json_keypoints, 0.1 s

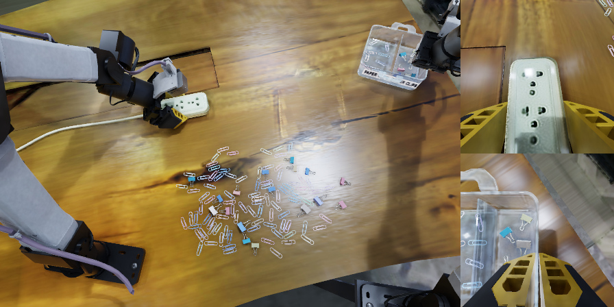R 551 -374 31, 44 -12 -89, -26 -97 0, 2. L 375 211 14, 19 -66 -73, -95 -30 2, 62. Camera 48 -1 563, 36 12 -92, 15 -99 -7
{"right": {"points": [498.5, -359.6, 137.6, 554.3, -363.3, 30.9, 548.6, -384.4, 30.9]}, "left": {"points": [352.5, 290.3, 101.2, 335.8, 199.2, 14.6, 414.0, 223.5, 12.7]}}

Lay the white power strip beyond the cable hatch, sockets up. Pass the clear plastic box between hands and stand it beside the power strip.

{"right": {"points": [499.0, -357.8, 178.7, 557.8, -361.3, 73.7, 552.9, -380.7, 73.5]}, "left": {"points": [352.0, 300.0, 142.2, 359.3, 217.9, 52.5, 397.7, 232.0, 52.1]}}
